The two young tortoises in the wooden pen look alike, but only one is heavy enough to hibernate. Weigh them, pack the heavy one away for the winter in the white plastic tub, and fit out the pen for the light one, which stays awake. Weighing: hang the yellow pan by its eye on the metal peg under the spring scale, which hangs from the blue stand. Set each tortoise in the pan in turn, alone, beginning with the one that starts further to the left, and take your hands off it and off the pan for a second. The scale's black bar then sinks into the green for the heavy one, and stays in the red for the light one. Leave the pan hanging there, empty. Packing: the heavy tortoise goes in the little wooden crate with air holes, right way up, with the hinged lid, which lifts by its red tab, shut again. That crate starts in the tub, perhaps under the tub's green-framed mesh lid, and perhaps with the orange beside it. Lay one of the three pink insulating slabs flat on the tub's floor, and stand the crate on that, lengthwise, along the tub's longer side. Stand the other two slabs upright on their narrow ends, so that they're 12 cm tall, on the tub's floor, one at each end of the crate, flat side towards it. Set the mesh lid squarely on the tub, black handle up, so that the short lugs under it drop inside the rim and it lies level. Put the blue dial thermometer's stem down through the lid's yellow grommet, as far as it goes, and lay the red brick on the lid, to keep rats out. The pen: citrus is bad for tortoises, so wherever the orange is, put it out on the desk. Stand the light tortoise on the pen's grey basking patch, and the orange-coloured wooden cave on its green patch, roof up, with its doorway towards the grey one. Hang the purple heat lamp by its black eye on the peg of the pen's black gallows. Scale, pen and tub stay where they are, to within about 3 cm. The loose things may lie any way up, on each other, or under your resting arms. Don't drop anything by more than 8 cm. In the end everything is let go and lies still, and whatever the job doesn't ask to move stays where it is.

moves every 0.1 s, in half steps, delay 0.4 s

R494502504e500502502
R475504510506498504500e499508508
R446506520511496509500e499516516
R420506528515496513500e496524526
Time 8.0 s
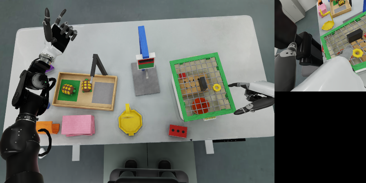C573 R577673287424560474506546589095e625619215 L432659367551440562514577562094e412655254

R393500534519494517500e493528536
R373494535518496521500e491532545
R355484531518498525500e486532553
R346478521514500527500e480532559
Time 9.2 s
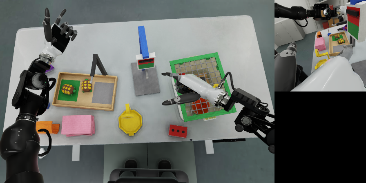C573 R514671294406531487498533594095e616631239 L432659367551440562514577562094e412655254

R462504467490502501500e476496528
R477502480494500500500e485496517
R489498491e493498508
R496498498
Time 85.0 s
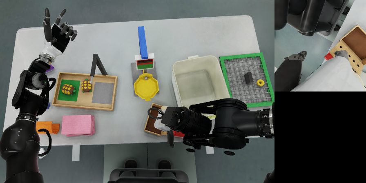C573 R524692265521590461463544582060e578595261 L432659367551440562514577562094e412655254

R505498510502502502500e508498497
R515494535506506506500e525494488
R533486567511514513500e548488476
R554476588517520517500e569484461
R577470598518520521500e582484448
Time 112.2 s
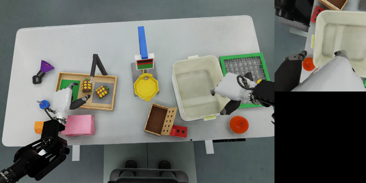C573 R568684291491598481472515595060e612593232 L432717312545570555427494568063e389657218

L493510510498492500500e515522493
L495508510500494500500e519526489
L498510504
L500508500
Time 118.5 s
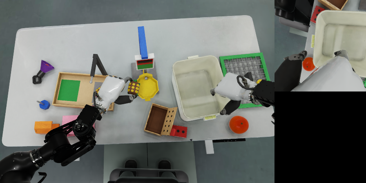C573 R568684291491598481472515595060e612593232 L490704311565571527475486596052e405667235

L519502507502502500490
L518498507504502502490
L518500503
L518500505502502502490e520516497
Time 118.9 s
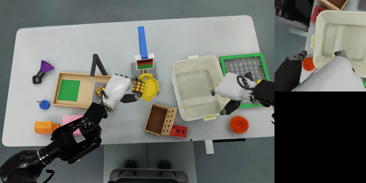C573 R568684291491598481472515595060e612593232 L494705312563573526477486596052e409669237

L516500505e521518494
L510496503
L504496500
L502494502
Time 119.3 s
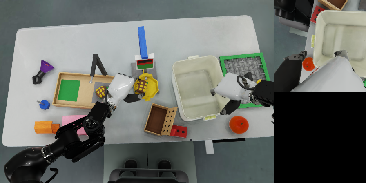C573 R568684291491598481472515595060e612593232 L496706313561575526479483596052e411670237

L502494502
L502494502
L502496500
L502496500
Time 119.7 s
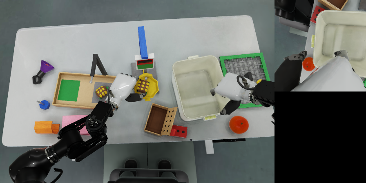C573 R568684291491598481472516595060e612593232 L497706313561575526479484596052e413672237

hold
hold
hold
hold
L508522505
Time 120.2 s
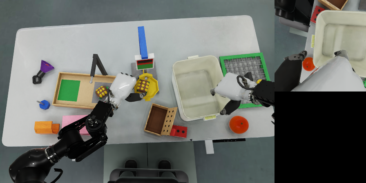C573 R568684291491598481472516595060e612593232 L497706313562574526479484596052e414672237

L516542507
L512538501
L506534498
L502536500
L502540498
L502532496
L500520496
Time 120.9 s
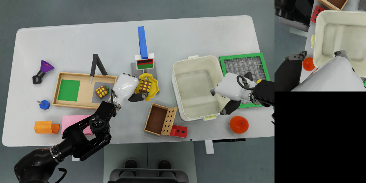C573 R568684291491598481472516595060e612593232 L500712314562573527478483596052e416674237

L498516496
L498518498
L500522498
L500522498
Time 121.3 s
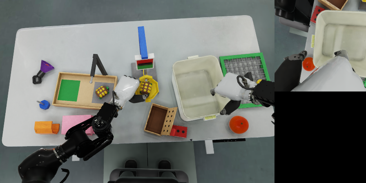C573 R568684291491598481472516595060e612593232 L500717314562574527478483596052e418675236

L500520496
L498518496
L500512496498500502526
L500508498498500502526
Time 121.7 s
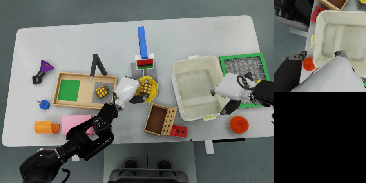C573 R568684291491598481472516595060e612593232 L500720315562574527478483596052e419675236

L500504498500502502516
L498504498
L498504500
L496504500
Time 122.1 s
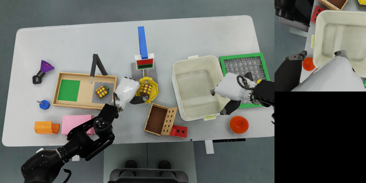C573 R568684291491598481472516595060e612593232 L500722314562574526478484596070e419676236

hold
hold
hold
hold
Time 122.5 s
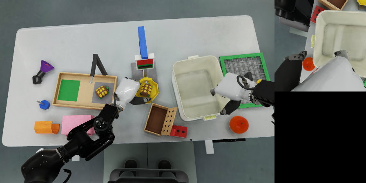C573 R568684291491598481472516595060e612593232 L500722314562574526479484596071e419676236

hold
L486482493
L471464488
L459458487
L457458487
L475476492
L488494497
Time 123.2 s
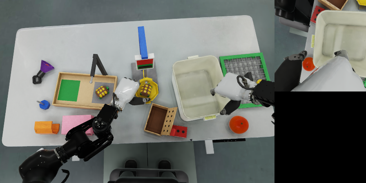C573 R568684291491598481472516595060e612593232 L498718313562574526480483596071e416674235

hold
hold
hold
hold
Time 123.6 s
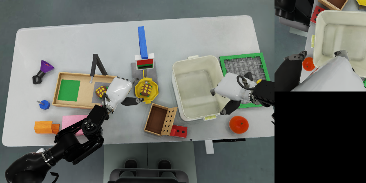C573 R568684291491598481472516595060e612593232 L493713311562574526480483596071e410672233

hold
hold
hold
hold
hold
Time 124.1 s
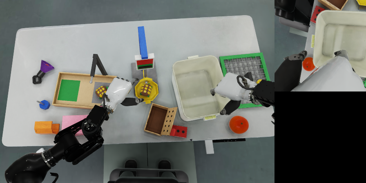C573 R568684291491598481472516595060e612593232 L493713311562574526479483596071e410672233

hold
hold
hold
hold
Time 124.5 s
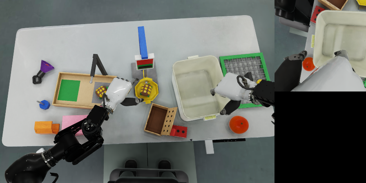C573 R568684291491598481472516595060e612593232 L492713311562574526479483596071e410672233

L502506500494490498496
L502512502488482497500
L514514499484476499500
L522512502484472503500
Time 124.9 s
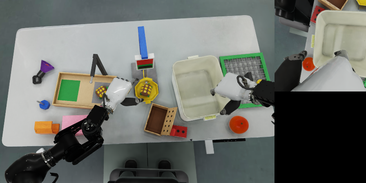C573 R568684291491598481472516595060e612593232 L492713311562574526479483596071e411673233

L534516503488480501500e569536491
L538520507494490500500e563530489
L530526504494492500500
L520516503
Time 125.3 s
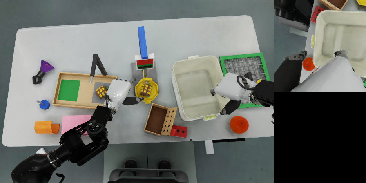C573 R568684291491598481472516595060e612593232 L492717312555578529462493592070e417676233

L514510505
L512510507
L514510505
L514508505
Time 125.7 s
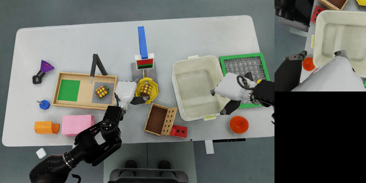C573 R568684291491598481472516595060e612593232 L498721313553579529457496590070e426680232

L514510503
L514510505
L512508503
L508502503500502500468
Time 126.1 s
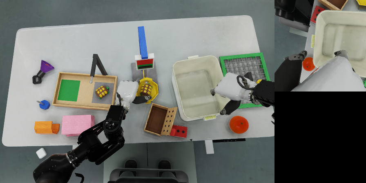C573 R568684291491598481472516595060e612593232 L499723314553579529456496590070e428680233

L506500500500502500468
L504498500502500500487
L504498500502500500490
L504500498500502500490
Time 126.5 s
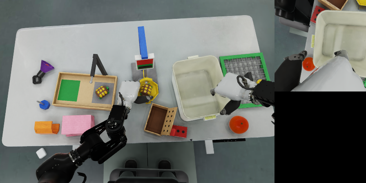C573 R568684291491598481472516595060e612593232 L500725314554579529457496590051e430680233

L504500498500502500490
hold
hold
hold
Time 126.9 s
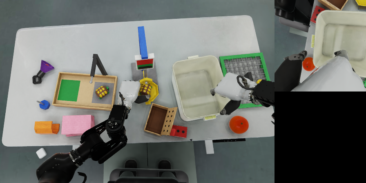C573 R568684291491598481472516595060e612593232 L501725314554579529457496590050e430680233

hold
L500470500
L500442500
L486414495500504496490
L473406486501508492490
L462428465499516490490
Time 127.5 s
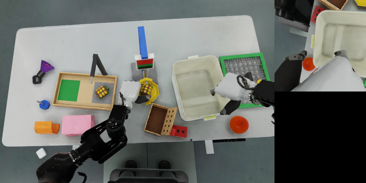C573 R568684291491598481472516595060e612593232 L501724314553580529457496590050e429680233

L462452449497526490490
L477478438492528495490e451494464
L493492435492526501490e474500470
L519498433492526503490
